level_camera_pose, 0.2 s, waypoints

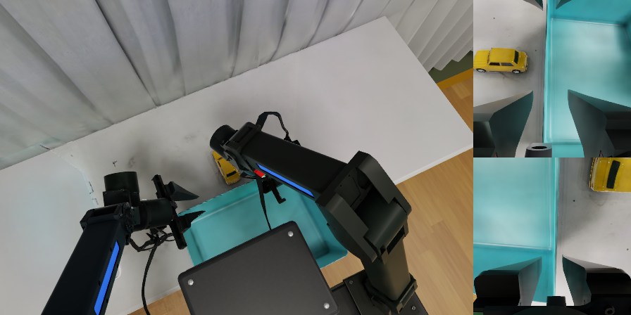R 88 754 194, 36 93 4, -41 11 90, 26. L -88 710 112, 70 67 24, 42 -11 -90, 37. Camera 844, 0 95 31, 100 0 0
R522689298536593504459511590026 L478678278570567524542489410037

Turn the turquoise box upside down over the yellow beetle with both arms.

R522689299532595504458511590026 L478684278570567524541489409026
